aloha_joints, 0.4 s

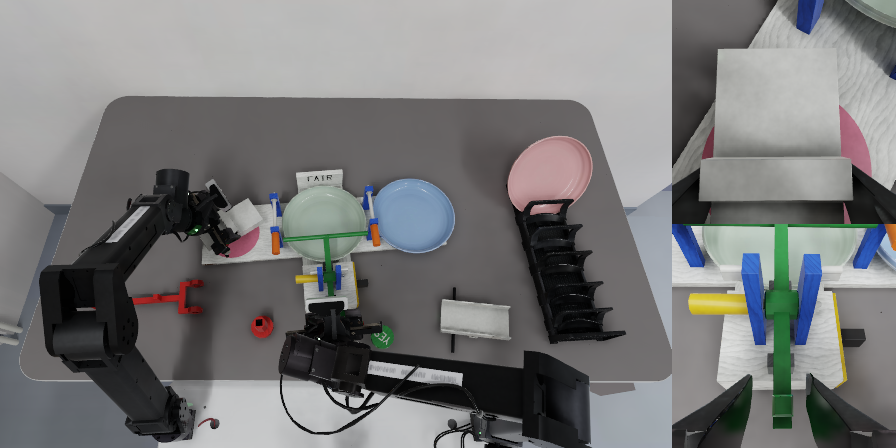R joints 74 96 62 -35 40 62, 203 5 108, 70 7 -71, 10 -100 0, 32. L joints 2 108 70 -33 25 52, 410 246 48, 30 -39 -87, -81 -59 -1, 68. Camera 16 7 896, 43 -1 -90, 1 -100 1
[0.029, 1.882, 1.229, -0.567, 0.441, 0.912, 0.79, 1.299, 1.684, 1.077, -0.612, 0.703, 1.081, 0.37]

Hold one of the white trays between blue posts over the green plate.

[0.027, 1.853, 1.260, -0.634, 0.445, 0.913, 0.31, 1.299, 1.684, 1.077, -0.612, 0.703, 1.081, 0.38]
